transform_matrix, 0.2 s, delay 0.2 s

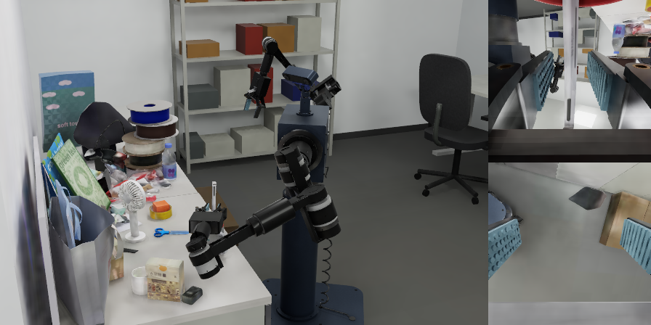R 351 -487 204, 29 1 -96, 64 -75 19, 84. L 305 495 144, 10 -98 -14, 99 11 -1, 32. Base. Head 50 37. Camera -101 2112 911, 17 -92 -34, -98 -18 0
right matrix: 0.713 0.639 0.289 0.351 0.666 -0.746 0.009 -0.487 0.222 0.186 -0.957 0.204; gripper: 0.084
left matrix: -0.021 0.994 0.104 0.305 0.141 0.106 -0.984 0.495 -0.990 -0.006 -0.142 0.144; gripper: 0.032
base: 0.000 0.000 0.000
head: 0.878 0.654

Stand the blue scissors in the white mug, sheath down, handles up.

right matrix: 0.712 0.639 0.290 0.351 0.666 -0.746 0.009 -0.487 0.222 0.187 -0.957 0.204
left matrix: -0.024 0.994 0.110 0.312 0.190 0.113 -0.975 0.517 -0.982 -0.003 -0.191 0.145; gripper: 0.034
head: 0.877 0.655
